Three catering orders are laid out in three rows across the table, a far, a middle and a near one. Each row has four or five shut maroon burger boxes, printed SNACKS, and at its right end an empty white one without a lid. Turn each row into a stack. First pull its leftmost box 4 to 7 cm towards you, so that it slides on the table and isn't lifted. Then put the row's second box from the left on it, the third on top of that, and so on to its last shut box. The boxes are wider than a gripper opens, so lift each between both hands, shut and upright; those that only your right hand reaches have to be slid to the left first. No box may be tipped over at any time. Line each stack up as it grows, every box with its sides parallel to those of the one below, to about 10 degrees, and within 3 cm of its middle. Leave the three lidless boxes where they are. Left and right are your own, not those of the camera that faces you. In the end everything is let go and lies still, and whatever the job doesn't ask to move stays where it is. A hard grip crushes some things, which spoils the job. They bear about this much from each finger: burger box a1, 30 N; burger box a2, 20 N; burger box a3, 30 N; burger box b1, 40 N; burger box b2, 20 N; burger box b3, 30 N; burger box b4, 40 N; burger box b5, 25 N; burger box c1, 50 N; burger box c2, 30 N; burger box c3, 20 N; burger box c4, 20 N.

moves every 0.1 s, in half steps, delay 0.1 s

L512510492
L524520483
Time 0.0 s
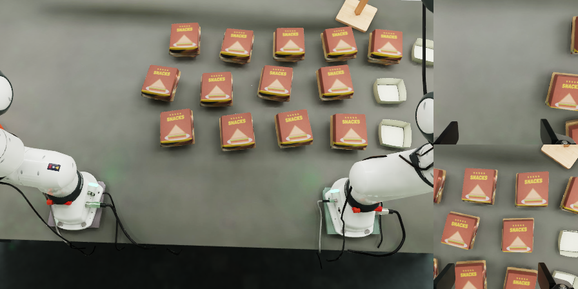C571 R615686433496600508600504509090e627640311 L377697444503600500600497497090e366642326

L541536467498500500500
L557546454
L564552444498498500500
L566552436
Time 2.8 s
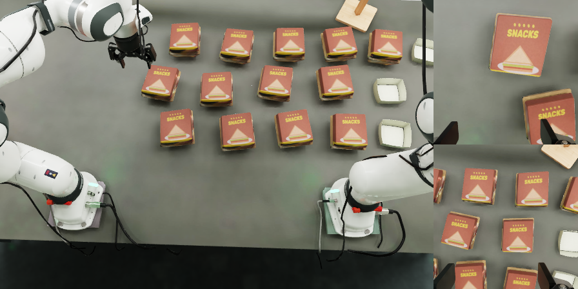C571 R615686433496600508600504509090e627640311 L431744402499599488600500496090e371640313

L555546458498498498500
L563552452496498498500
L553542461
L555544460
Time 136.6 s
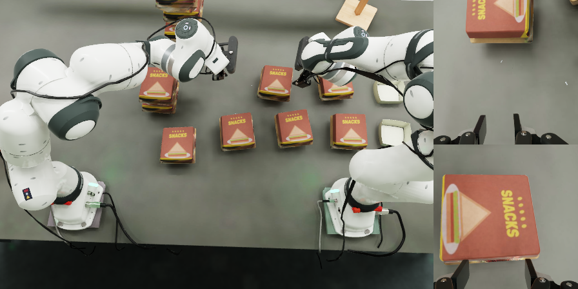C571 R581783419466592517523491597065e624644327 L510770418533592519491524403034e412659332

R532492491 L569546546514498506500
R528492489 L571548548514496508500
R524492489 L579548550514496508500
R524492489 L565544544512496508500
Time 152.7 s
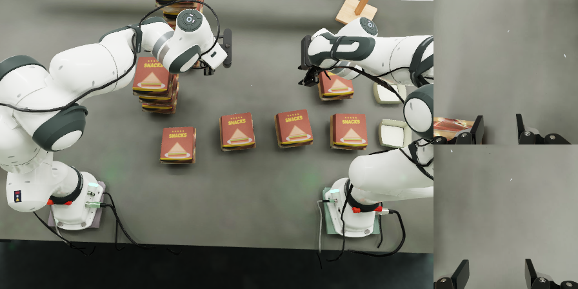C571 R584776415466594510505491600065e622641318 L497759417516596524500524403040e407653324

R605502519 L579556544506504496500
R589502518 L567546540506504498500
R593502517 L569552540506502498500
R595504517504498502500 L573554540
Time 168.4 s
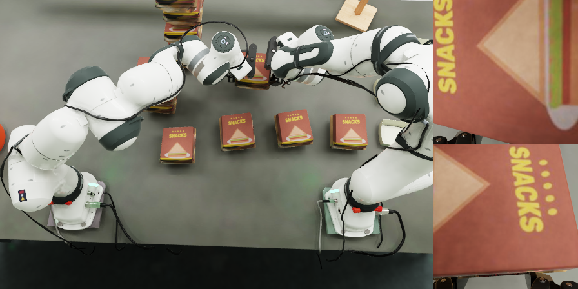C571 R552784422467593517517489598065e613649334 L518784428516594531494532406040e428677332

R377372467500496504500 L405366457504496492495
R377374473500496504500 L405372461504496492495
R379376481502496504500 L407374463504496492494
R380378487502496504500 L405378463502494492500
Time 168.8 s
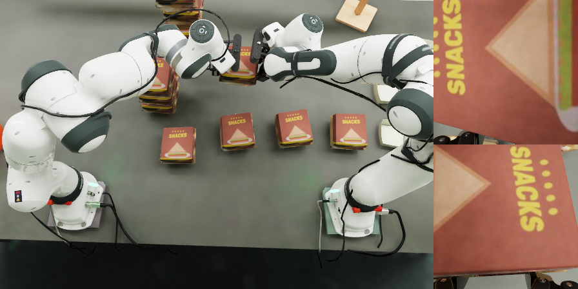C571 R536765416466593515517490598065e613644323 L502764424516593533493534406035e414659325

R382378489502496504500 L405378461502494494500
R380378489502496504500 L403378459500494494500
R378378491502496506500 L401380455498494494500
R376380493502496506500 L399384455498494492500
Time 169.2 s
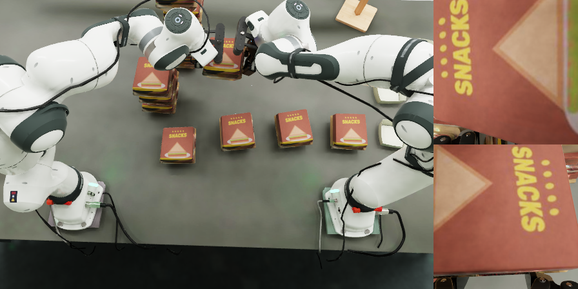C571 R521748411467593515516490598065e613642317 L487746421515592536494537407034e395647321

R380406497502496506500 L403410457496494492500
R384430503502496506500 L405434459496496492500
R390454509502496506500 L411458462496496492500
R386482517 L409480468498496494500
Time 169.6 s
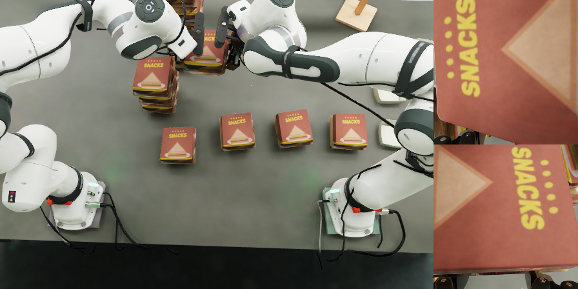C571 R507732406466593516515489598065e612642315 L473731417515592537495538407034e372641321

R383502525 L405494473498496496500
R377514529 L399500473
R399518535 L421500476
R397518535 L421498476
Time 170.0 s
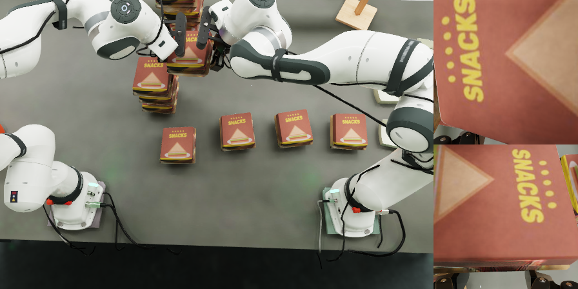C571 R494729403466593516514488598065e607644319 L460730415515592537496538407034e357641321

R393516535 L417496476
R383512531 L405498477500496498500
R399512531 L421498478
R395516531498498506500 L419498476500496496500
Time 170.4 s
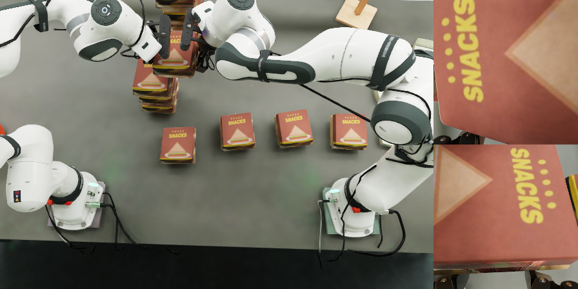C571 R482730403466593516514488598065e601648324 L448730414515592537496537407034e346643318

R393518531498496504500 L415500476
R383520531 L405502475
R403520533498498506500 L427500478
R403536537498498506500 L427512480502498496500
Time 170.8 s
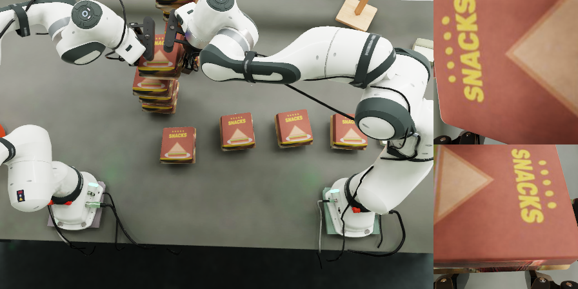C571 R471730401467593516514488598065e594653329 L436731413515592537498538407034e336645314

R403550541500498506500 L428526484
R419546540 L446526485
R435552542 L462530489
R451554543 L478532493
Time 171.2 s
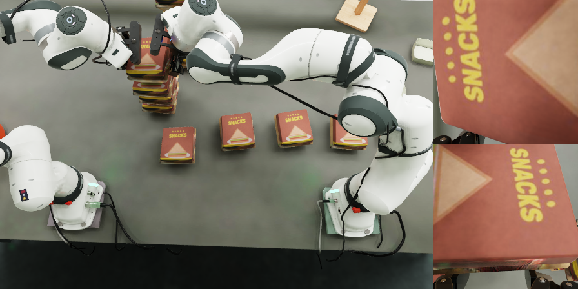C571 R461734401466593515513489599065e587658332 L426735412514592538499538407034e329648310

R465544543 L490526494
R471534541500500506500 L496520496
R487522540502500508500 L484512496
R503514540502500508500 L470506499
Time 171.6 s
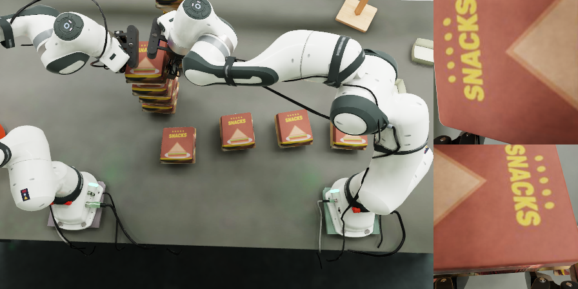C571 R459739401467593514513489599065e585661334 L424738411515591538499538408034e328649309

R533512537502500508500 L450504489500500498500
R565512532500500506500 L437500480498500498500
R581510526 L435498474
R596514509498496504500 L443494460496492498506
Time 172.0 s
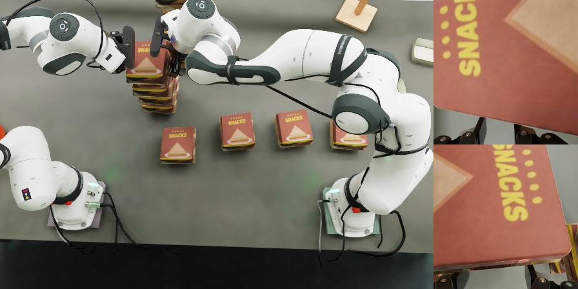C571 R462739404467593516514489598065e587660334 L420739411514592537500538407034e326650306

R602520491494492506500 L455490449494486500506
R598526483494490506500 L466490445492482502505
R595540475492488506500 L480490445490474502507
R589550470490488506500 L489494448486470500507
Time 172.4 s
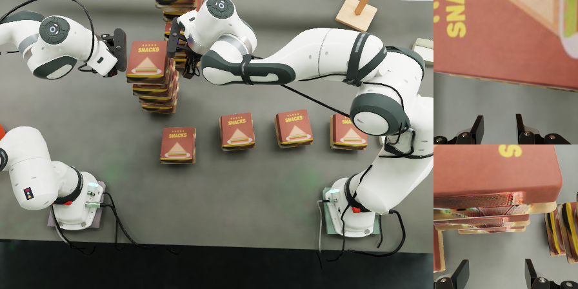C571 R476741401467593512513491599065e595653330 L414737405510593536505536407039e321653301

R585556466488486506500 L493496450484466500507
R565544480492488506500 L493498464486472500500
R564544482492490506500 L491494468486472502507
R563544478492490506500 L491492470486470502507
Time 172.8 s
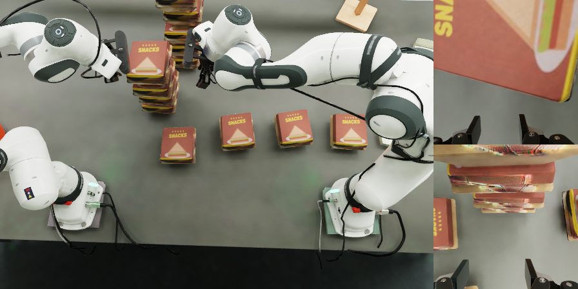C571 R485747395467594506508497600065e600649327 L414737400506594533515532406046e322653299

R569550472490488506500 L491490468484466502507
R558540482492490508500 L493492476486470502500
R562538484494490508500 L495492476486470504507
R566538482494492508500 L495494474484468504507
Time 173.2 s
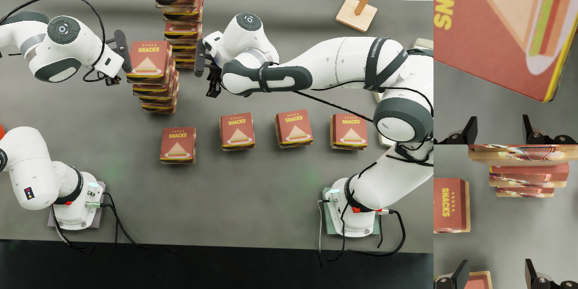C571 R493754388468595498504503600065e604647324 L414736395502596528527527408054e323652298

R573542478492490508500 L497496472482464506506
R562534486496492508500 L497496480486470506500
R566532488496494508500 L499496480486470506500
R568532486496494508500 L499496476484468506500
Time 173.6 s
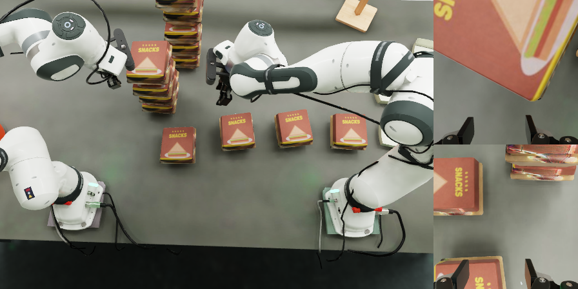C571 R502760383468594491499509600065e606645322 L414735391497597523538522410060e325651298

R576536482496492508500 L499496470482464506500
R564528490498494508500 L499496478486470506500
R568528488500494508500 L501496478486470506500
R570530486498494508500 L501496474484468506500
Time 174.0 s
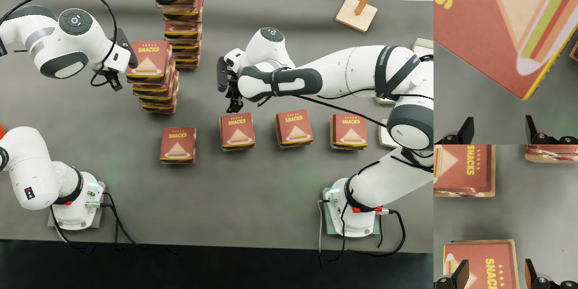C571 R511766377468594486496513599065e609644319 L414734387492598517550519415060e328649299

R578534482498494508500 L501496470482466504500
R566526490500496508500 L501496476484472504500
R570526490500496508500 L509504472488472504500
R572528488498496508500 L515512466488470502500
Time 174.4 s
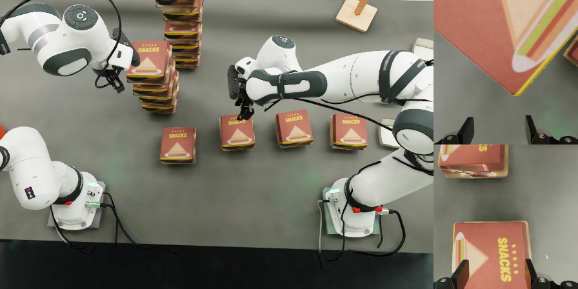C571 R520771372469593482493517598065e611643316 L414733383489599511560515421060e331648299

R580532482498494508500 L521518457488466502500
R566526490498496506500 L517516464490472502500
R566524490498496506500 L525530457494474500500
R566522488498494508500 L535542449496472498500
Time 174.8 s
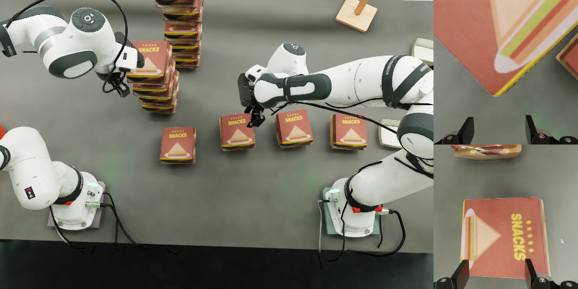C571 R530777367470593478491520597065e613642313 L417735378488599507569513429060e333647299

R572526486498494508500 L544556439498470494500
R556516494500496508500 L535548453498476496500
R544510503500498508500 L535552451498476494500
R530502507502498508500 L539554449500474494500
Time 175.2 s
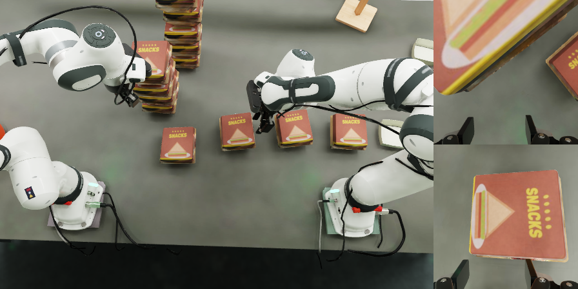C571 R538781362471592474488524596065e614641312 L423740370489599506576513437060e335646298

R526502509502498508500 L546560441500472492500
R520500511502500508500 L537552451500476494500
R516498514504500510500 L539554449500476494500
R510494518504500510500 L543554447500474492500
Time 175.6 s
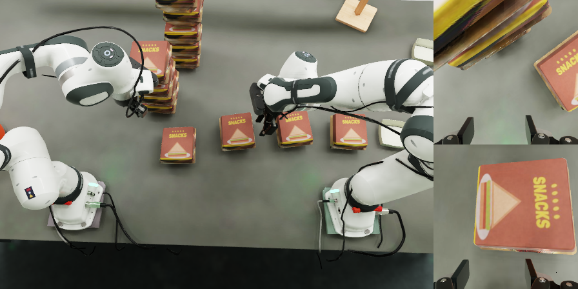C571 R541783360471592472487525596065e614641311 L428747363491599508583512445060e337645297

R509492520504500510500 L550560439500472492500
R509492522504500510500 L541550449498476494500
R509492522504500510500 L541554445498476494500
R509494520504500508500 L544556443498474494500
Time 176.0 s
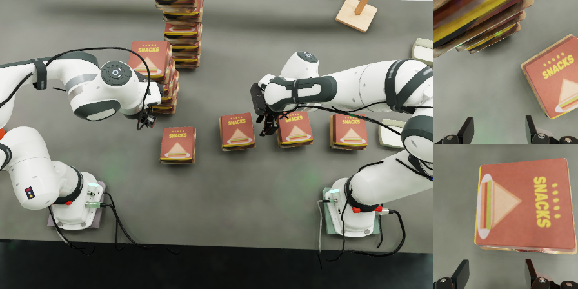C571 R541783361470591473487525596065e615641311 L434754356493599510588510454060e340644297

R506496512 L550562437500472492500
R502500506 L541552447498478494500
L541554445498476496500
L544556443498474494500
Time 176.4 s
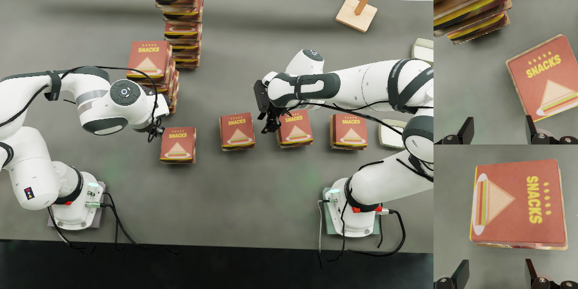C571 R543782363467591474487523596065e615641310 L441761349496599511593508463060e345643298

L550562437500472494500
L539554447498476494500
L539556445498476496500
L542558443498474494500
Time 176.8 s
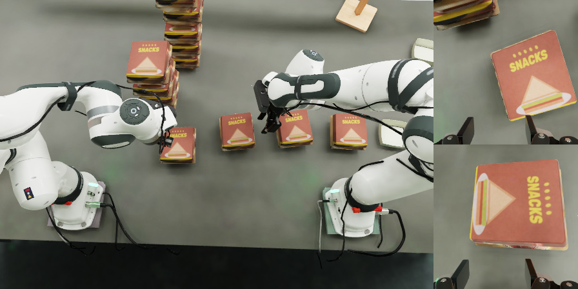C571 R543782363467591474486523596065e615641310 L447767341498599514596506473060e351641299

L548562437498472494500
L537554447496476496500
R498502498 L535552451496478496500
L533546459496478496500
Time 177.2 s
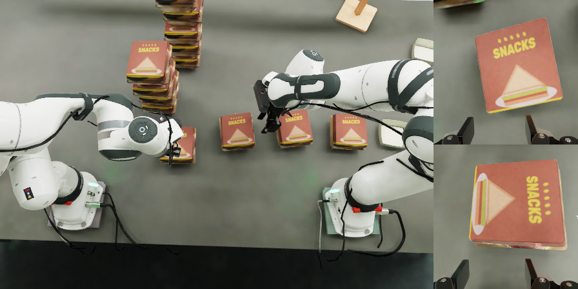C571 R543782363467591474486522596065e615641310 L453774334499599515598503483060e359640300

L535540463498478496500
L531536467498480498500
L527530475498484498500
L524526485500486500500
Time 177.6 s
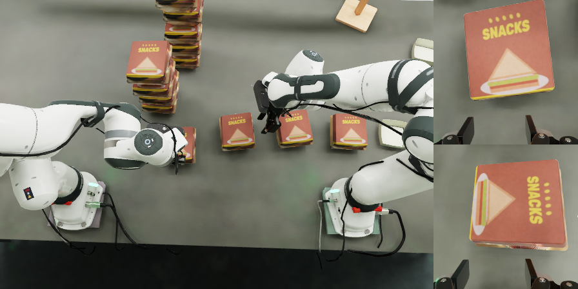C571 R543782363467591474486522596065e615641310 L457779327501599515600501490060e365640301

L520522493500488500500
L518520496500488500500
L518520498500490498500
L516520498500490498500
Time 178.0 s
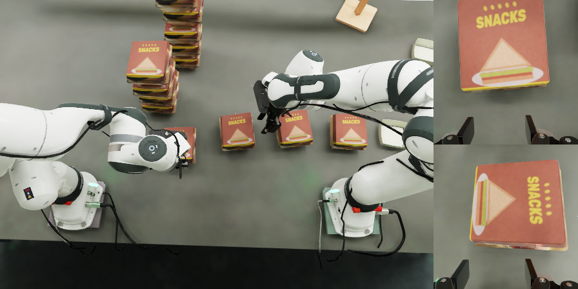C571 R543782363467591474486522596065e615641310 L459782324501599515600500494060e369640302

L516520498500490500500
L512518500500490500500
L510514504500492500500
L508512506500494500500
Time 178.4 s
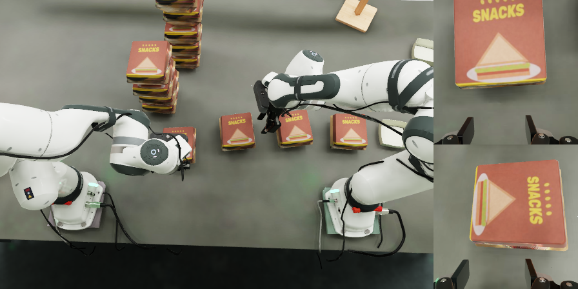C571 R543782363467591474486522596065e615641310 L460783323501599516600499496060e371640303

L506510508
L506508510
L506508508500494500500
L504508508
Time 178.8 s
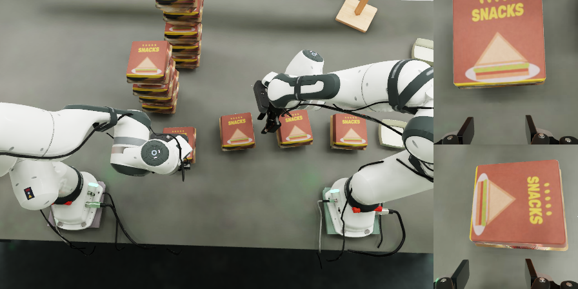C571 R543782363467591474486522596065e615641310 L461783323501599516600499497060e372640303

L504506504
L502504500
hold
hold
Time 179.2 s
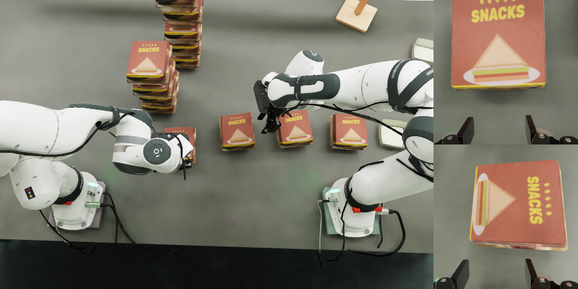C571 R543782363467591474486522596065e615641310 L461785324501599516600499499060e374640304

hold
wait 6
L498514504
L498532508
L496562512
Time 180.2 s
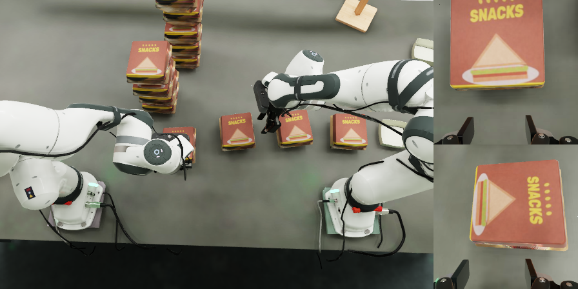C571 R543782363467591474486522596065e615641310 L462785324501599516600499499060e375640304

L494590512
L494596508494498504500
L494596502492496504500
L500584502494498504500
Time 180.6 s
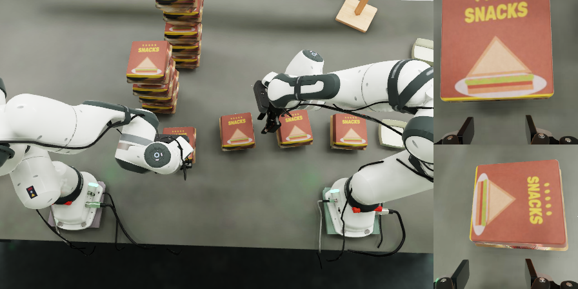C571 R543782363467591474486522596065e615641310 L461794326502598518600499499060e383642309

L506568504
L506550514
L507536520
L505524520
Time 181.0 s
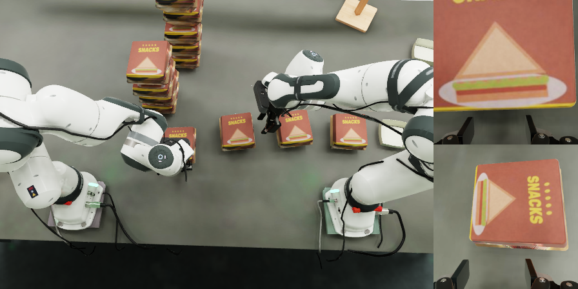C571 R543782363467591474486523596065e615641310 L461803327500599517600500499060e392645316

L503514522
L501510520
L501508522
L499508522
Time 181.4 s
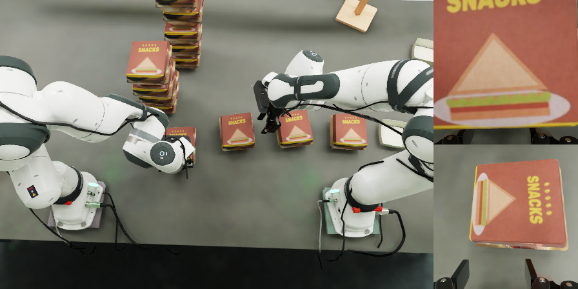C571 R543782363467591474486523596065e615641310 L461805330500599517600500500060e394646318

L499508522
L499508522
L498508518
L500508514
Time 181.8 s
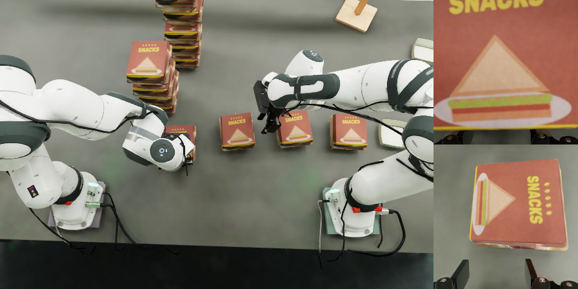C571 R543782363467591474486523596065e615641310 L461805332500599517600499501060e394646319

L500508510
L500508508
L500508506
L500508506
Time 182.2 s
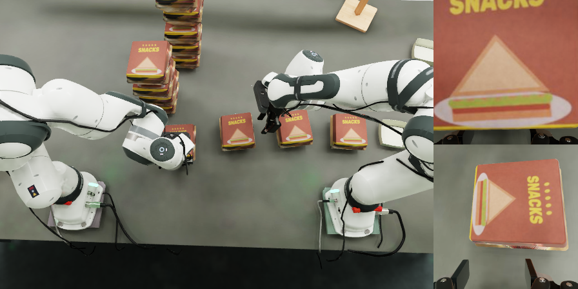C571 R543782363467591474486523596065e615641310 L461805333500599517600499501060e394646319

L500508506
L500508504
L500506502
hold
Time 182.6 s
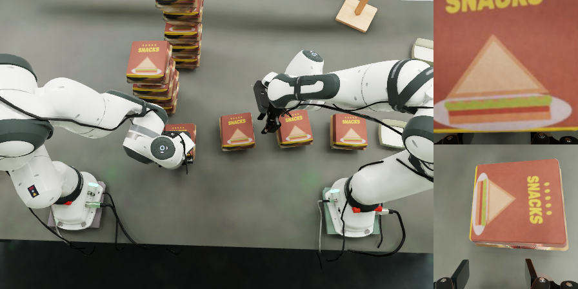C571 R543782363467591474486523596065e615641310 L461805334500599516600500499060e395646320

hold
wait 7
L498488490
L498478484
L497444476
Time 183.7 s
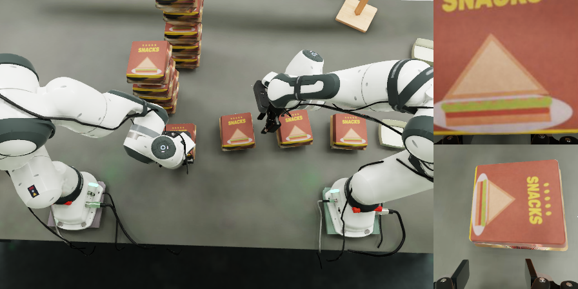C571 R542782363467591474486523596065e615641310 L461806333500599516600500499060e395646319

L495408474
L492380486504502500500
L484364496506506498500
L486384508508518494500
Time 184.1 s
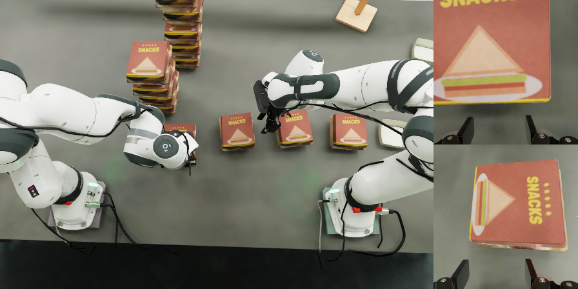C571 R542782363467591474486523596065e615641310 L464797330501599513600500498060e388644314

L490410514508530492500
L496442514506538490500
L502464514504544490500
L510474514502546488500
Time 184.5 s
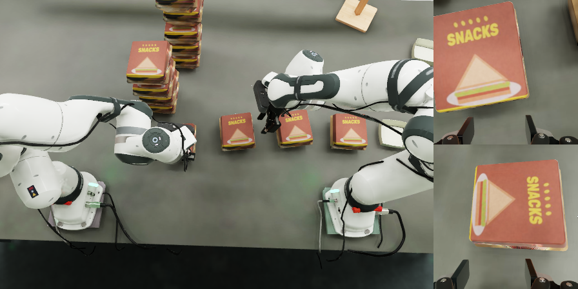C571 R542782363467591474486523596065e615641310 L466783333508598517598495482060e375640306

L516476514502546488500
L518474514502548486500
L520470513504548486500
L518468512504548486500
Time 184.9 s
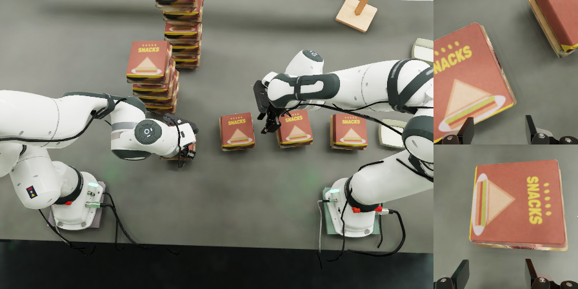C571 R542782363467591474486523596065e615641310 L471780337518597515590490457060e374640306

L518468512504548486500
L518466510504548486500
L518468510502548486500
L518468510502548486500
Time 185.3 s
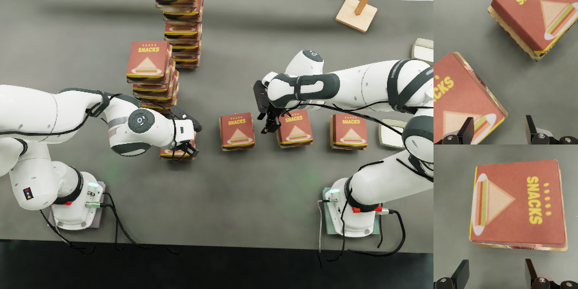C571 R542782363467591474486523596065e615641310 L475776341529595511574485435060e373640308

L520468507502548486500
L526474511502548488500
L534480513502548490500
L549500525502548498500
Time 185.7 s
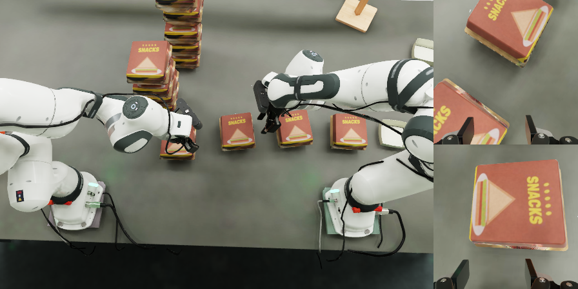C571 R542782363467591474486523596065e615641311 L479773345537593505554483418060e372640312

L561522532502548504500
L551528525500534508500
L559544532502532512500
L561550534502532512500
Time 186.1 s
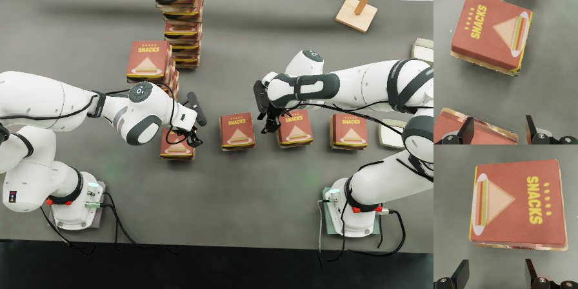C571 R542782363467591474486523596065e615641311 L484773350538593498534484407060e377641314

L557546530500528512500
L553542531500526510500
L549538527500524510500
L541532523500522508500
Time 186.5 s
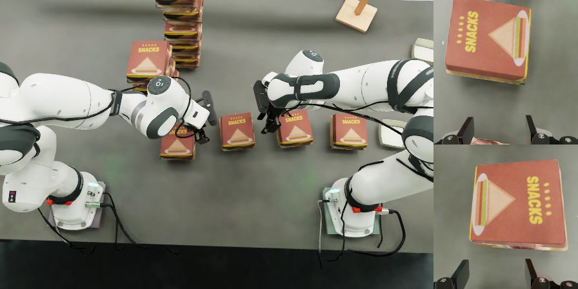C571 R542782363467591474486523596065e615641311 L491779355532595495520488403060e390644314

L535526521498518506500
L528522515496514506500
L522518507496510504500
L522514503496508504500
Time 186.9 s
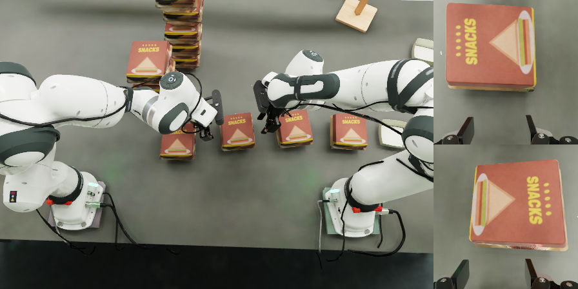C571 R542782363467591474486523596065e615641311 L495782359529596494511491401060e398647315

L520514501496508502500
L520514501496510502500
L518516504496510504500
L518516502494508502500
